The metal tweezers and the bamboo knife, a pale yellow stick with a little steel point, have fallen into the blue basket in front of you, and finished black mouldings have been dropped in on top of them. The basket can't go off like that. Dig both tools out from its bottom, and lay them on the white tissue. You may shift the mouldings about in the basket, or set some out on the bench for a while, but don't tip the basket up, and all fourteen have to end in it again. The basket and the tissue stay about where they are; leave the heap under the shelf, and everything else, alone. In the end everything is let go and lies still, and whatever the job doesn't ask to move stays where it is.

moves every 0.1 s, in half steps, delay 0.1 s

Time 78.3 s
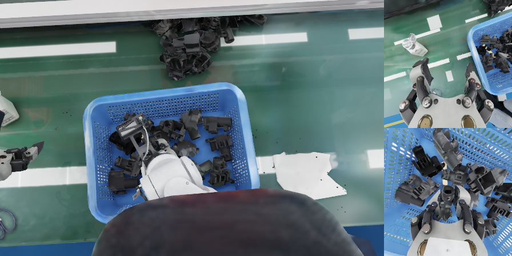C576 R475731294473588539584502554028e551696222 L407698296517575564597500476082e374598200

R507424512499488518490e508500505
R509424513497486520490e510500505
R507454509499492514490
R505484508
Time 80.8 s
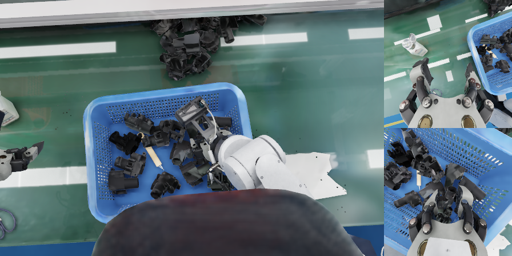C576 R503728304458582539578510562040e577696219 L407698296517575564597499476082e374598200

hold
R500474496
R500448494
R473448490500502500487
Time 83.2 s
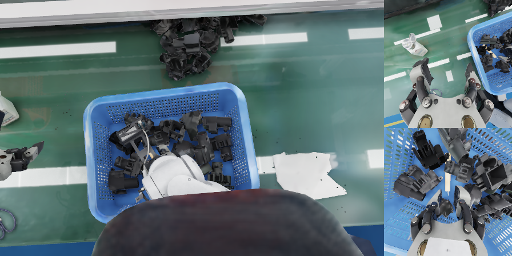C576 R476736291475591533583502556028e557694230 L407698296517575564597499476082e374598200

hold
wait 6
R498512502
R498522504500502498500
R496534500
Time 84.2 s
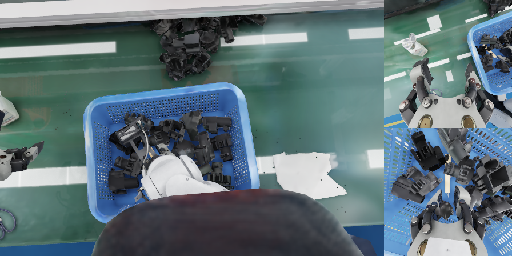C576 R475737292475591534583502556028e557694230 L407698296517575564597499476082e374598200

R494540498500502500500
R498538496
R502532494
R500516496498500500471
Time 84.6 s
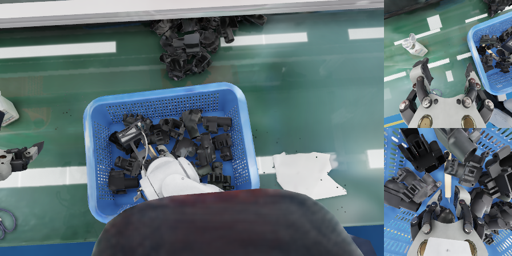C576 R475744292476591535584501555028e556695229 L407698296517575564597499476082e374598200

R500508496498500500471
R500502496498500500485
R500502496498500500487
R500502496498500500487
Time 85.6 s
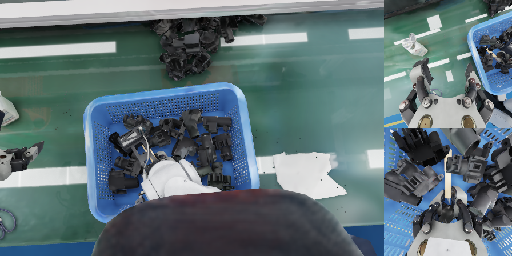C576 R476743288476592530583503556014e557695228 L407698296517575564597499476082e374598200

R514444475497488514490e548500507
R527432486505488514490
R532422494509488519490
R539410511513490521490
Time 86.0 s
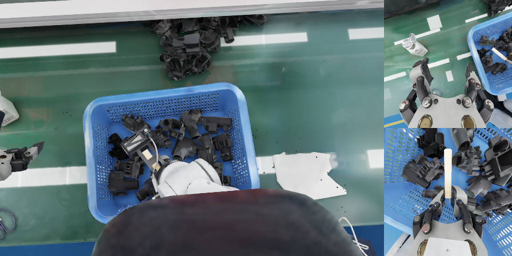C576 R478730283464590526577512563014e566695229 L407698296517575564597499476082e374598200

R545406523515492519490
R529444520511496511490e547488517
R513484509e525490518
R506500502
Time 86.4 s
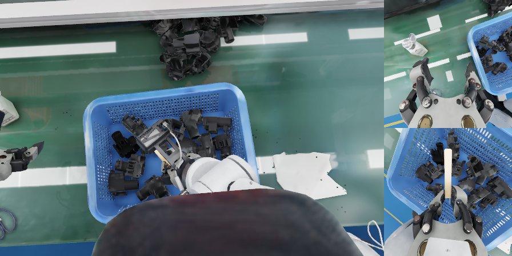C576 R484716286453583530572516568014e575694229 L407698296517575564597499476082e374598200

hold
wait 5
R528496500
R556492498
R572492497500500496490
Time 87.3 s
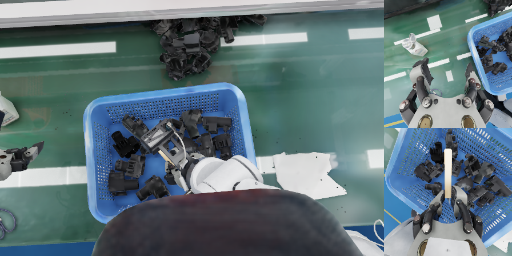C576 R488715286453583530572515568014e580693230 L407698296517575564597499476082e374598200

R575494493e582472499
R577494493500498498490e592462500
R558496502
R556498500
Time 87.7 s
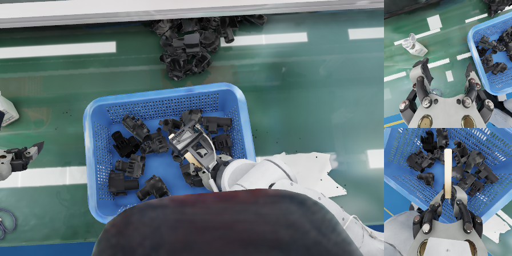C576 R502713285454583530571515569014e594688228 L407698296517575564597499476082e374598200

R563498490500498498490
R579500493e583448483
R552502495e566452498
R560504498502502494490
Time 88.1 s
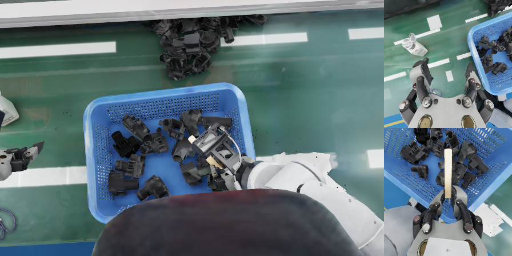C576 R513712283453583530571515569014e606681224 L407698296517575564597499476082e374598200

R567500494502500496490
R579504491
R555504494
R555506492500500494490
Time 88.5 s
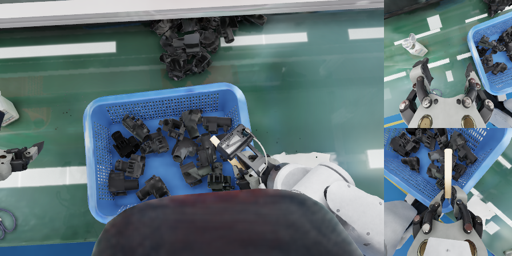C576 R525711283455584531571512569014e618671219 L407698296517575564597499476082e374598200

R565502490
R579506489e562400468
R557508492
R559508490499498492490
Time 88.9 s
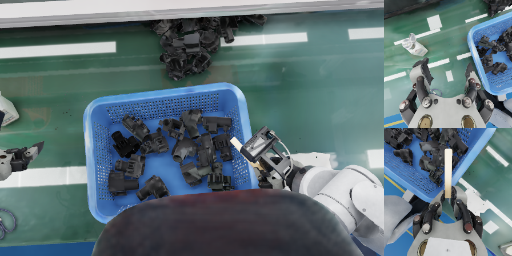C576 R537711282455584532571511569014e628656215 L407698296517575564597499476082e374598200

R565504488
R581506487500498494490
R561512486499496492490
R571524485497496486490e487356545
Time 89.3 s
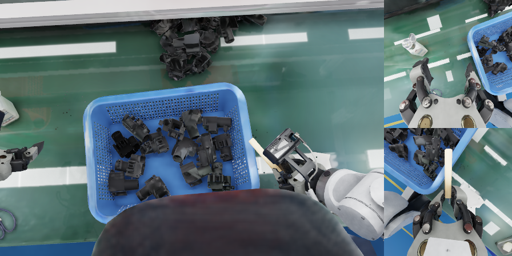C576 R547711281454583533571512570014e634629217 L407698296517575564597499476082e374598200

R573526487499498490490
R583524491499498490490
R554516496498500494490
R546528499501500492490
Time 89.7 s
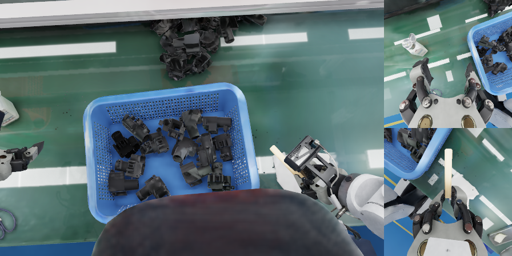C576 R560715278458585531570509571014e632608223 L407698296517575564597499476082e374598200

R544544495500498494490
R553558489496498494490
R533540492
R526542494496500496490
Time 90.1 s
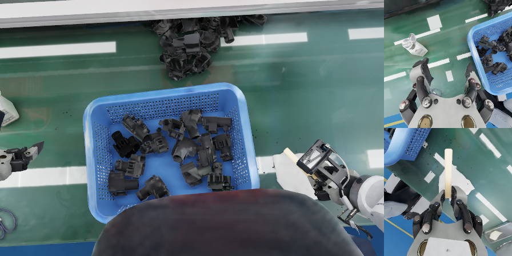C576 R569723278462587531569505572014e632609223 L407698296517575564597499476082e374598200

R528556496498500494490
R533568492496500494490
R518546493
R518546493496500498490
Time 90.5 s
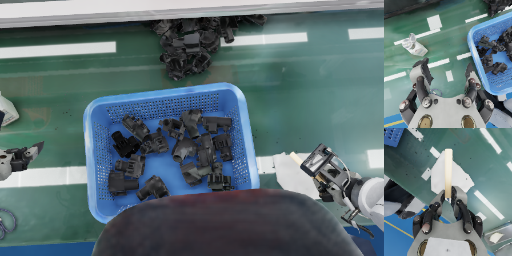C576 R575734278465589530569503572014e634619221 L407698296517575564597499476082e374598200

R526560496498498494490
R526564494
R510550493
R502542496
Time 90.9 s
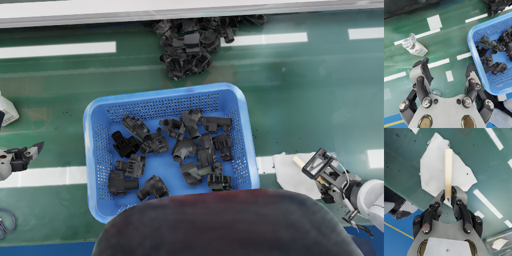C576 R580743277468590529568501573014e635628217 L407698296517575564597499476082e374598200

R498524496498502500514
R498508498498502500514
R500500502500500500511
hold
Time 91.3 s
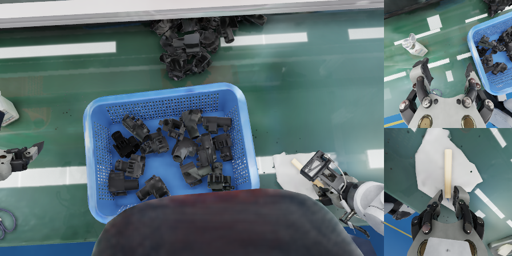C576 R580747277468591528569501573025e634635214 L407698296517575564597499476082e374598200

hold
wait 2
R500482500
R498462500
R484434501500500502500
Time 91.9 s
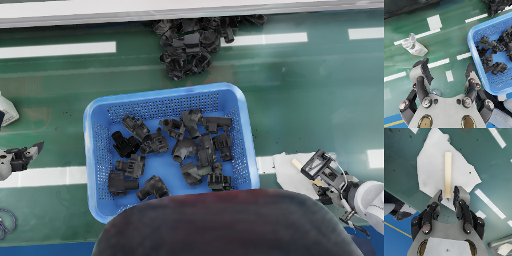C576 R579745277468590529569502572026e634631216 L407698296517575564597499476082e374598200

R466416502502504506500
R452406505503504510500
R443404506503504512500
R431414512501506510540e494464494
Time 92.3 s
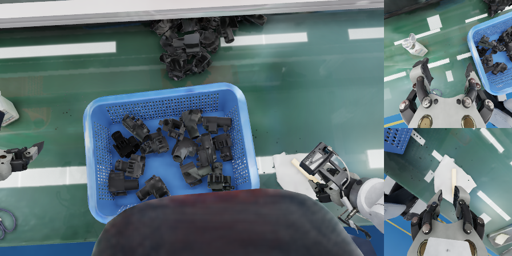C576 R571728278462587531572507569026e633615223 L407698296517575564597499476082e374598200

R421424515501506508540e503504482
R415446517503504508540
R419470515502504506523
R421482509499504508511
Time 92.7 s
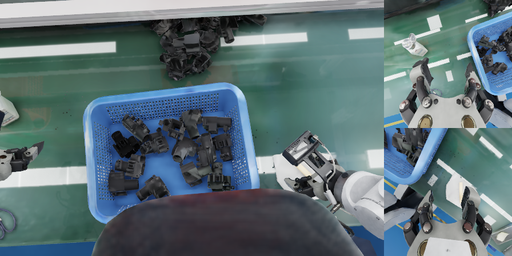C576 R556715281461586533574508567075e633618220 L407698296517575564597499476082e374598200

R444488504499504510500
R439492508499506510500
R433496510498504504500
R409488516499506510500
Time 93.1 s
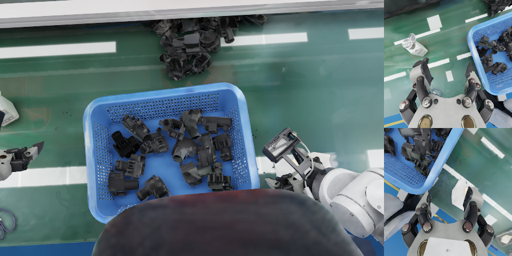C576 R546715282461586533575510565081e631647213 L407698296517575564597499476082e374598200

R439490514502502506500
R439492510500500506500
R435498512498502502500
R419494511498502504500
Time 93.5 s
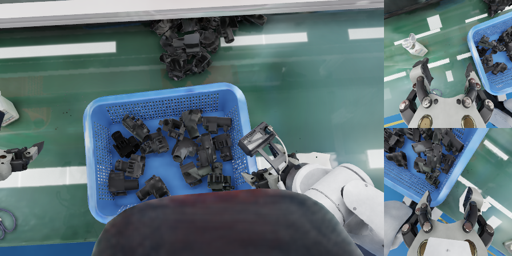C576 R533714284459585533577512563081e622666216 L407698296517575564597499476082e374598200

R443494508
R443494508500500504500
R435498510498504502500
R419496509
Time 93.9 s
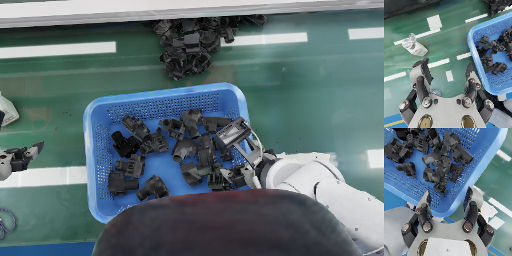C576 R522713286459585534578513561081e612676224 L407698296517575564597499476082e374598200

R443496506e467512546
R446498504498500502500e471504548
R439500510498504500500
R425498509
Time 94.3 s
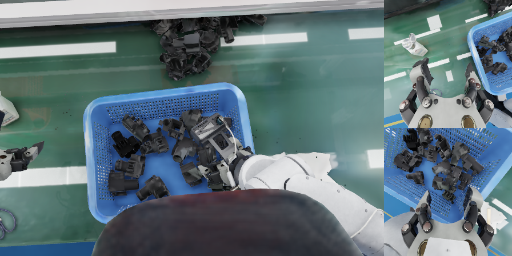C576 R509713288459585533579515560081e603681234 L407698296517575564597499476082e374598200

R446498504
R448504503496502502500e463498542
R438510504492506499500e451498549
R426508505494506500500
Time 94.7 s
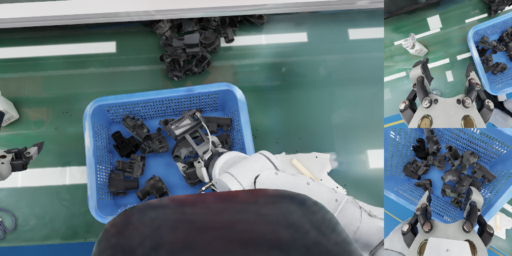C576 R498714289460586532580517557081e593683241 L407698296517575564597499476082e374598200

R448504501
R448510495494504500500
R440520496490510497500
R426520493490510499500
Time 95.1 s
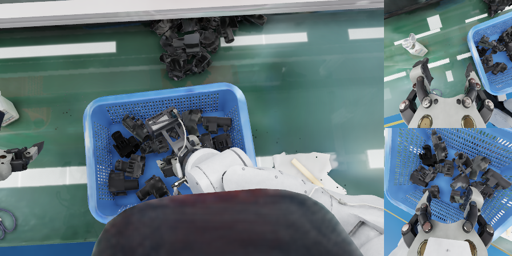C576 R486717290462587531583518552081e582684247 L407698296517575564597499476082e374598200

R448512495494504500500
R450516493492506499500
R442524494490512497500
R433526490488510497500
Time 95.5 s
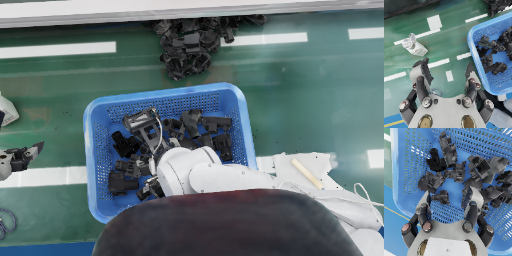C576 R475721290464589528587520545081e569685249 L407698296517575564597499476082e374598200

R450518491492506499500
R462518494492510499500
R466522496490514497500
R466520492488512497500
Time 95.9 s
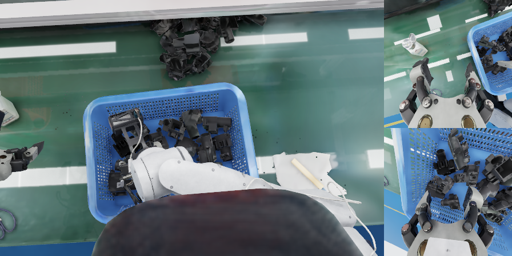C576 R466725289468591525590522537081e558685250 L407698296517575564597499476082e374598200

R472516494490510497500
R478512497494508498500
R486508495496504500500
R491510491492506499500
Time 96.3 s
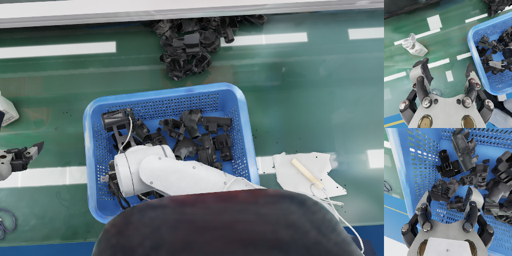C576 R461728289471593523593522530081e551685248 L407698296517575564597499476082e374598200

R494514494492512497500
R492514493492512497500
R489516487488512497500
R492516493490514497500
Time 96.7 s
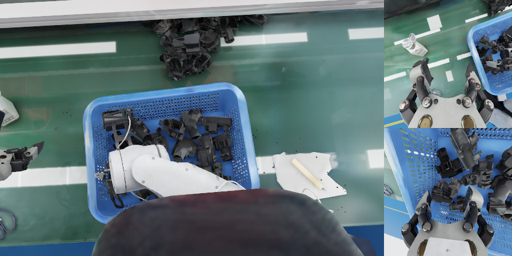C576 R460730289474594521595521523081e546686245 L407698296517575564597499476082e374598200

R491512491492510499500
R495506490494504500500
R498502494
R500502496
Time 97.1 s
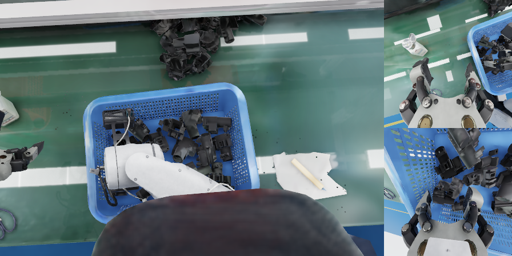C576 R459732289476595519596521517081e542686242 L407698296517575564597499476082e374598200

R500502496
R500502496
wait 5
R500510496
R501520492498504500500
R499532490496506500500
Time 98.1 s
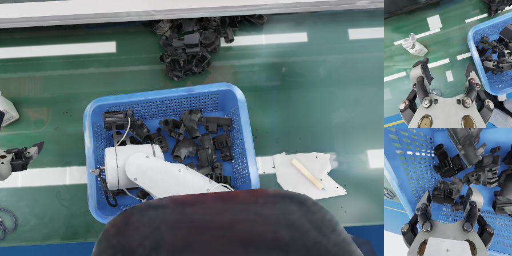C576 R459733288476596518597521516081e541687241 L407698296517575564597499476082e374598200

R497538490496506500500
R496534500496506500500e476506468
R497526510e472500472
R494524506
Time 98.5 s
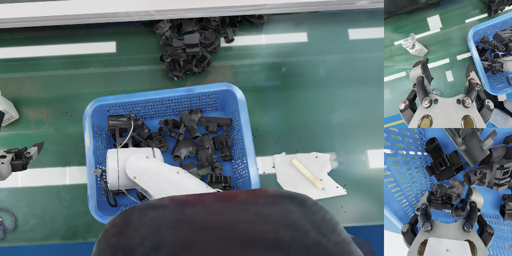C576 R459740287478596516597521512081e539688236 L407698296517575564597499476082e374598200

R496524504
R498514500498500500460
R502508498498500500460
R502506498498500498460
